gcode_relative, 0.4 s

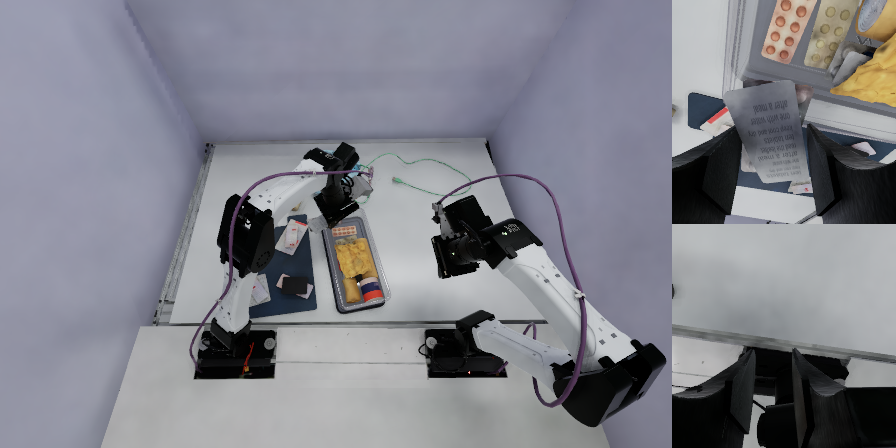R 154 -244 152, 29 6 -96, 21 -98 0, 29. L 345 56 104, 10 -18 -98, -88 -47 0, 50. Camera -114 37 846, 51 0 -86, 0 -100 0

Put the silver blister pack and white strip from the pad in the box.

T1 G91 G1 X0.0 Y0.0 Z0.0 A0.0 B0.0 C0.0 S28.0
T2 G91 G1 X2.7 Y-21.1 Z-0.5 A0.1 B0.3 C-6.1 S36.6
